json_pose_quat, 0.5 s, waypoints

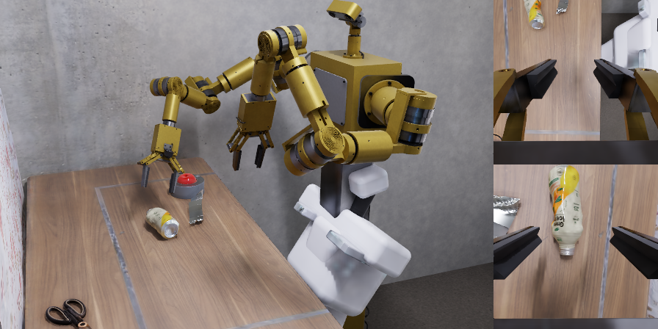R 615 -81 114, 30 43 -85, 92 12 38, 90. L 430 287 315, 1 -37 -93, -100 0 -1, 53. Camera 933 1681 856, -32 -88 -34, -94 34 0
{"right": {"position": [0.615, -0.081, 0.114], "rotation": [0.018, -0.606, -0.748, -0.271], "gripper": 0.090}, "left": {"position": [0.430, 0.287, 0.315], "rotation": [0.130, 0.693, -0.696, 0.136], "gripper": 0.053}}

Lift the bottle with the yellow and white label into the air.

{"right": {"position": [0.616, -0.076, 0.107], "rotation": [0.021, -0.606, -0.749, -0.266], "gripper": 0.091}, "left": {"position": [0.431, 0.289, 0.315], "rotation": [0.131, 0.692, -0.696, 0.136], "gripper": 0.054}}
